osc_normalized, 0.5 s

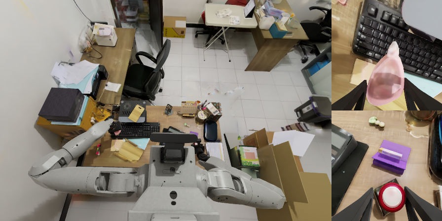R 319 -231 70, 71 10 -69, 14 -99 0, 45. L 400 450 156, 12 4 -99, 40 -92 1, 52. Camera -10 29 1361, 45 1 -89, 3 -100 1

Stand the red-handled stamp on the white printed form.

[0.006, 0.001, 0.016, -0.005, -0.006, -0.004, 1.00, 0.328, -0.052, 0.082, 0.015, -0.031, -0.135, 0.75]
